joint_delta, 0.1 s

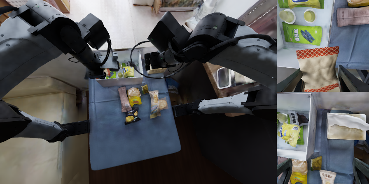R joints 49 95 91 -66 15 44, 277 -149 213, 41 8 -91, 5 -100 -6, 97. L joints -46 115 114 -87 -3 41, 273 129 185, 6 1 -100, -100 -5 -6, 52. Camera 67 -6 569, 20 -9 -98, -16 -99 6

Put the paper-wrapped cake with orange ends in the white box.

R500500500500500500501 L533575591487487557499
